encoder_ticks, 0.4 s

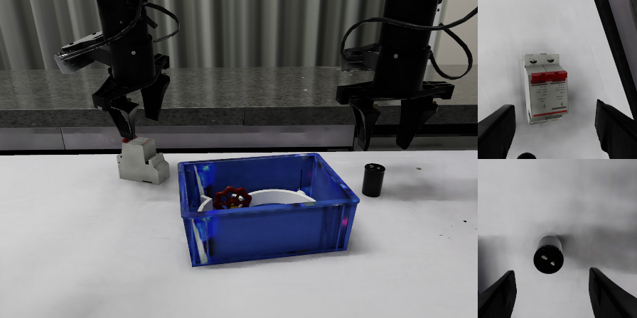R joints 13 125 -105 -2 71 6, 447 -228 86, 11 1 -99, 12 -99 1, 51. L joints -21 135 -124 10 68 -92, 512 131 103, 30 9 -95, 88 -40 24, 59. Camera -11 -19 252, 92 -1 -38, -1 -100 -1
2191,3466,848,2024,2855,2112,51,1804,3589,638,2165,2822,1000,59

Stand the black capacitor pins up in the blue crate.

2195,3487,834,2028,2865,2109,52,1804,3589,638,2165,2822,1000,58
